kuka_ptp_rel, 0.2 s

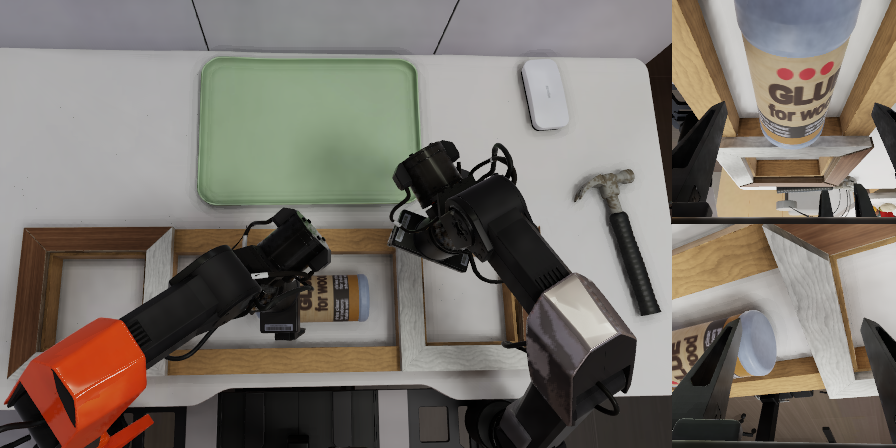R joints 29 111 -101 74 6 49, 274 -162 109, 0 11 -99, -35 -93 -10, 73. L joints -53 113 -96 56 -8 -143, 212 10 96, 1 -31 -95, 100 1 1, 92. Camera 146 1 873, 21 -6 -98, -2 -100 6

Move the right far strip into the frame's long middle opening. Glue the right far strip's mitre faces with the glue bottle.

R: PTP_REL {A1 -2.34, A2 -0.26, A3 0.23, A4 -0.02, A5 0.42, A6 5.61}
R: GRIP(72.3)
L: PTP_REL {A1 -0.05, A2 0.37, A3 -0.38, A4 0.18, A5 -0.26, A6 -0.34}
L: GRIP(93.0)
